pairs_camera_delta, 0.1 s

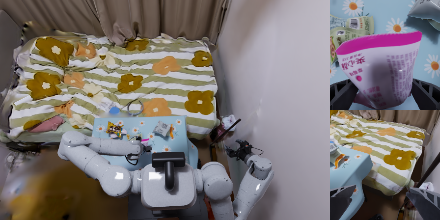R 412 210 1191, -34 -39 86, 92 -33 21, 79. L -150 267 1310, 10 18 98, 99 -8 -9, 63. Camera 1383, 2 -47 -88

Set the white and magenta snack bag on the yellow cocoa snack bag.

L: position x=+1 y=+1 z=-2 rotation rx=+0.0 ry=+0.2 rz=+0.1 grip=-3
